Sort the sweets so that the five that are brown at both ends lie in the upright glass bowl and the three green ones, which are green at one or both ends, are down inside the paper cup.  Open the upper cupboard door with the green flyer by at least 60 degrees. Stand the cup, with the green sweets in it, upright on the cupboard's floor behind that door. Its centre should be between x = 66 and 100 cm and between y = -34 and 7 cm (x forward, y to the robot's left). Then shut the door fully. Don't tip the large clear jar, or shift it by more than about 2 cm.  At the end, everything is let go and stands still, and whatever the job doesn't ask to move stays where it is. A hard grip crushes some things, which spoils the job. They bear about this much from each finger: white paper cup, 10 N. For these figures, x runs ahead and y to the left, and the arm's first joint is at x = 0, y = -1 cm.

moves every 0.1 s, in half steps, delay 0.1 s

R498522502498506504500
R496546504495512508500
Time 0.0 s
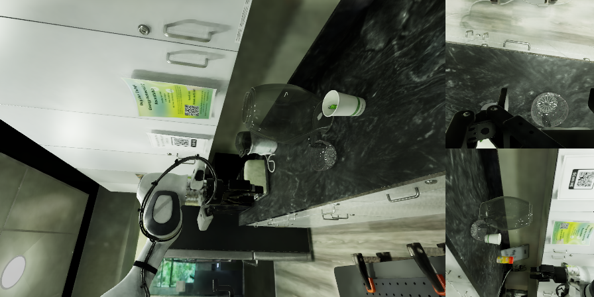C508 R345556299500600498400500497087e354473182

R494574508491522513500
R493592512489528517500
R493596512489530517500
R497598514489532517500
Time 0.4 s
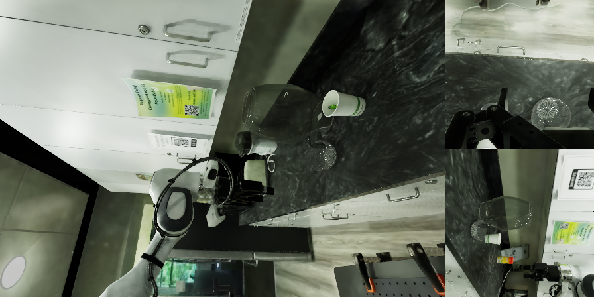C508 R344567300493600494400493507087e354472187

R497596514489532517500
R499592512489532519500
R503594512487534519500
R509594513485538521500
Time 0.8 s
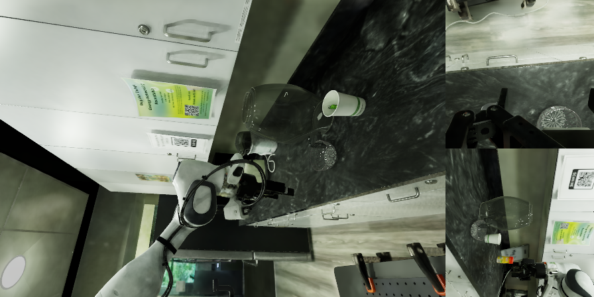C508 R343582301483598489403485521087e354470197

R509580513487534517500
R517582515487536519500
R521582515487538521500
R519564513489530517500
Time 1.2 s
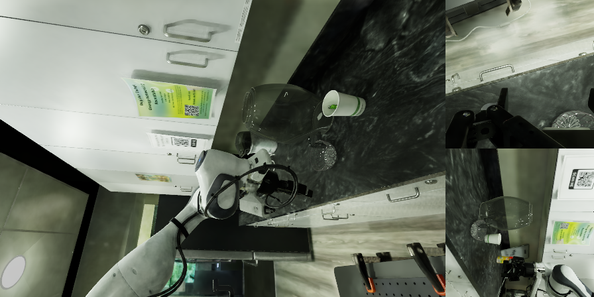C508 R345594302471595487411478539087e355469209

R531566514487532519500
R537566516487534521500
R551564521484538525500
R562564526484540527500
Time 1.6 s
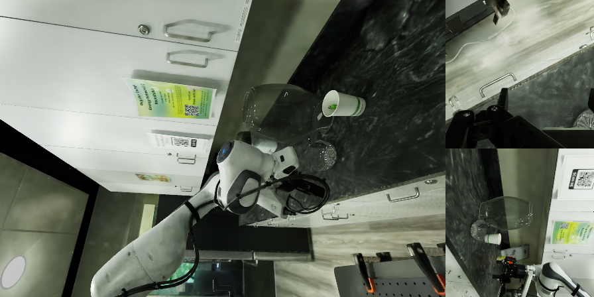C508 R349604302459590486422473557087e357470220

R572558527484542527500
R577550525482542529500
R578538529482540531500
R578530535482540531500
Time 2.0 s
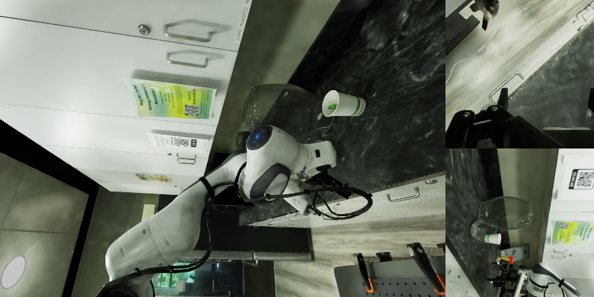C508 R360613304446583490441471575087e361474233

R575526545482540531500
R573524553482540531500
R568522564482540531500
R565520574482542531500
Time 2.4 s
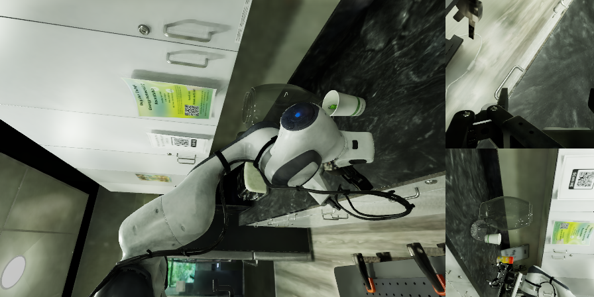C508 R371617309433574497463470588087e367480245

R561516584480542531500
R556512592478542531500
R539508573482530523500
R535504576484530523500
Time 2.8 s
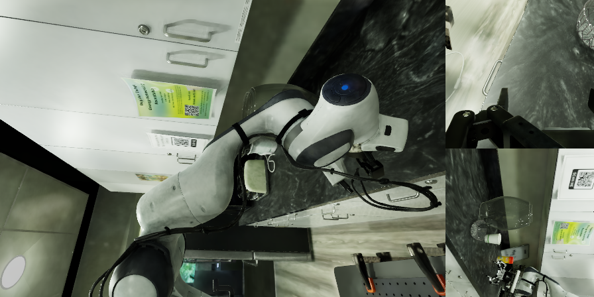C508 R380619320424565506485474595087e373488255

R531500584482532523500
R525496578485528521500
R527496584484528523500
R526494592484530523500
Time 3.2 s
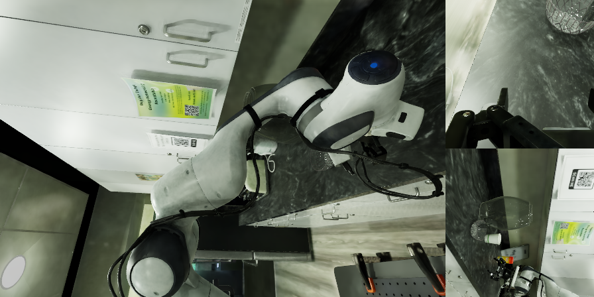C508 R383620330420559513500480598087e377495261

R524494590486528523500
R524494596486530523500
R524494598484530525500
R522492596486528525500
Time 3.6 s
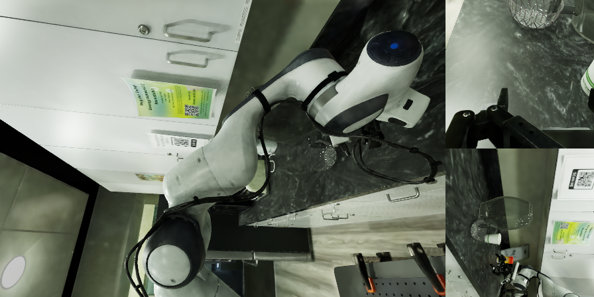C508 R387619342418553522517486598087e381501265

R522492588486526523500
R519494575489522521500
R516492563489518519500
R515492553491516517500
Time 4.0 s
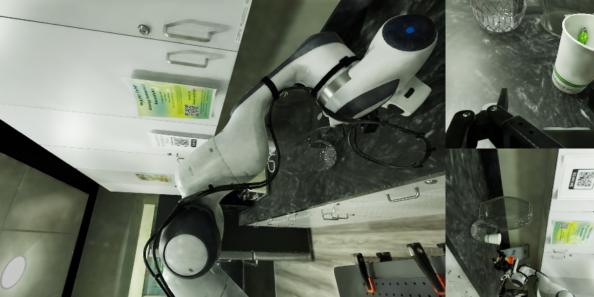C508 R389620353417548529529492595087e384506268

R511492545493514516500
R510490539495512514500
R508490533495510514500
R506490530495508512500
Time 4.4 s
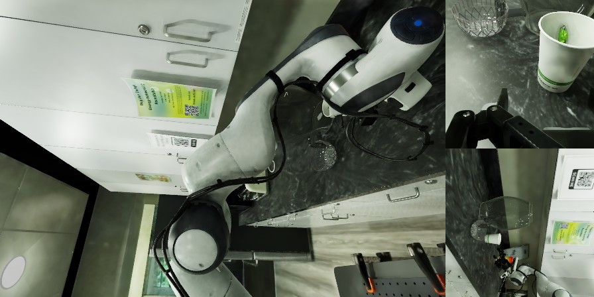C508 R391620358417546532534496594087e385509270

R506488530495508512500
R506488530495508512500
R506490524495508512500
R505490518497506510500
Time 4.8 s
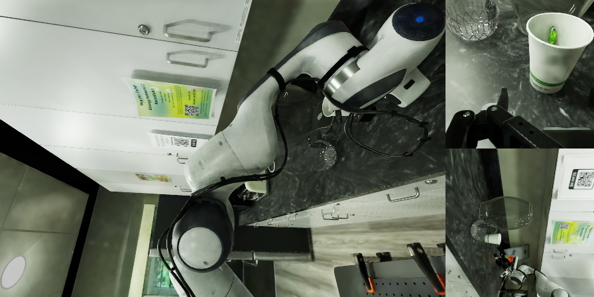C508 R391619361418545534537498593087e386511270

R503492512497504510500
R501490510497504508500
R501490510497502508500
R501490510497502508500
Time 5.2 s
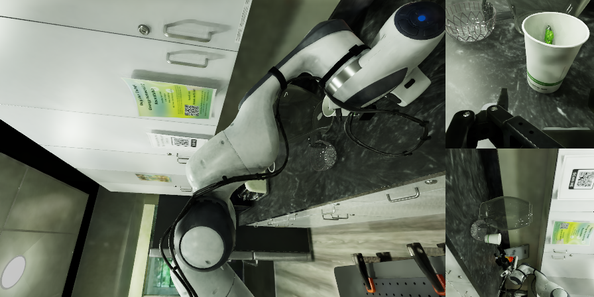C508 R392619362418545535538499592087e386512270

R501492508499502508500
R502496506
hold
hold
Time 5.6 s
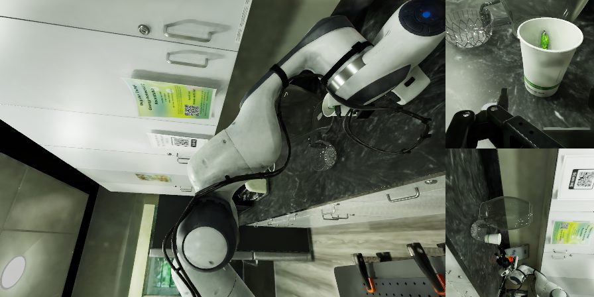C508 R392618363416542535539500592087e387512270

hold
hold
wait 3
R481516515
R462534530
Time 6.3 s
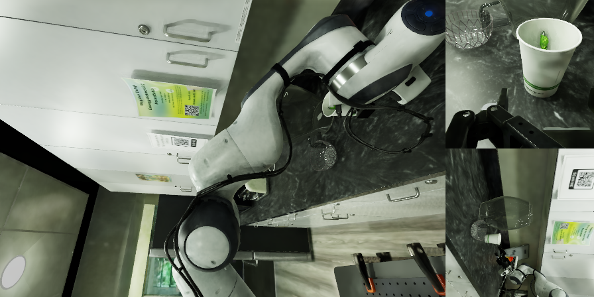C508 R392618363416541535539500592087e387513271

R464534530
R452548533
R448552535498500494500
R446552535498502494500
